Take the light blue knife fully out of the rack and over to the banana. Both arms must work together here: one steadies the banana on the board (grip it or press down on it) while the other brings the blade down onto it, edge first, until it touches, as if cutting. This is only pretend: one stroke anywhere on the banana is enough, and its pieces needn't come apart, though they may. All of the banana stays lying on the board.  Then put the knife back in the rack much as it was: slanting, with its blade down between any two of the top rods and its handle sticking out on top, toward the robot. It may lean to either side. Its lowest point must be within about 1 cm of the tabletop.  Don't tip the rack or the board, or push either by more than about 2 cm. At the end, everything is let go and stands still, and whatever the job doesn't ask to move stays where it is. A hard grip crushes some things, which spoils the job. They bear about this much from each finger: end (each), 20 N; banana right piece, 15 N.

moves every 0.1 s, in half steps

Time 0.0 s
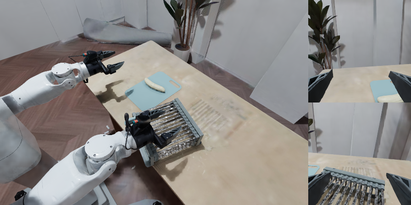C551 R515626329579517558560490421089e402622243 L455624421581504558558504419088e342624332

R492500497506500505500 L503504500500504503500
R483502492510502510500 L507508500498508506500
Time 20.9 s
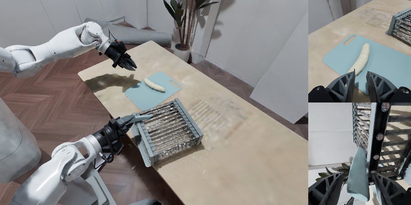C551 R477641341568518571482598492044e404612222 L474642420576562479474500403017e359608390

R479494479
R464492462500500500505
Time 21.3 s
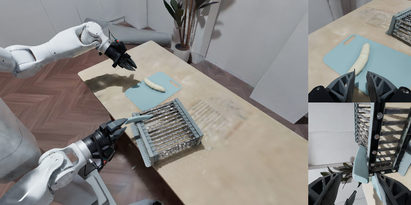C551 R470638333568518571482598493052e399605215 L474642420576562479474500403017e359608390

R454492452
R465496463
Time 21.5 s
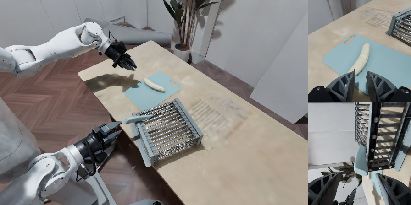C551 R465637329568518571482598493055e397600211 L474642420576562479474500403017e359608390

R475500473
R488500486
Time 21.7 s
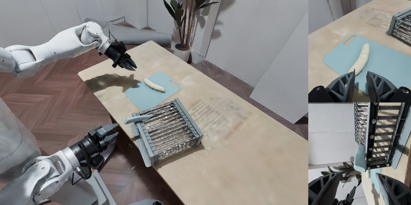C551 R463637327568518571482598492055e396598210 L474642420576562479474500403017e359608390

R498502493e488492499
R500502497e492498501
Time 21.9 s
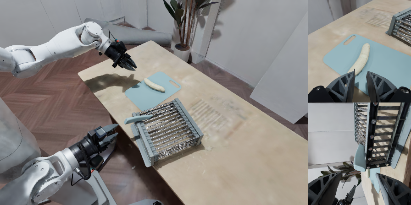C551 R463637327568518571482598492055e395597209 L474642420576562479474500403017e359608390

hold
hold
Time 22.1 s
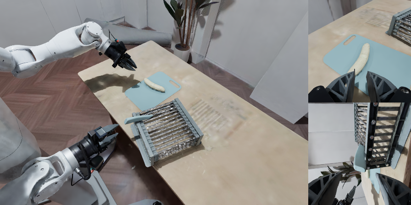C551 R463637327568518571482598492055e395597210 L474642420576562479474500403017e359608390

hold
hold
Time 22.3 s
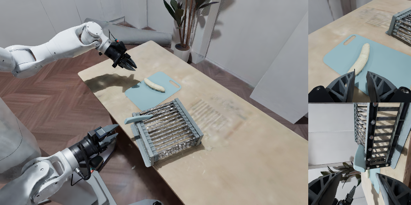C551 R463637327568519571482598492055e395597210 L474642420576562479474500403017e359608390

hold
hold
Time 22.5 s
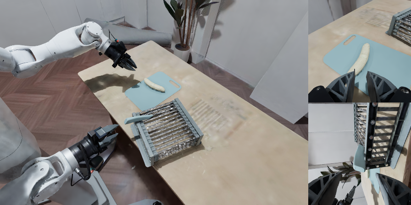C551 R463637327568519571482598492055e395597210 L474642420576562479474500403017e359608390

hold
hold
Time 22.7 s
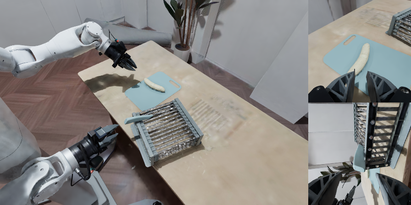C551 R463637327568519571482598492055e395597210 L474642420576562479474500403017e359608390

hold
hold
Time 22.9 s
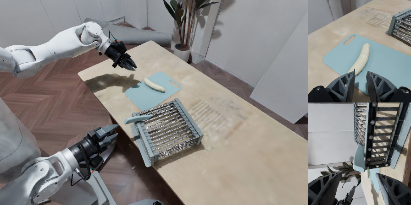C551 R463637327568519571482598492055e395597210 L474642420576562479474500403017e359608390

hold
hold
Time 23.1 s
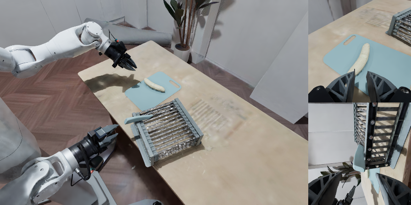C551 R463637327568519571482598492055e395597210 L474642420576562479474500403017e359608390

done
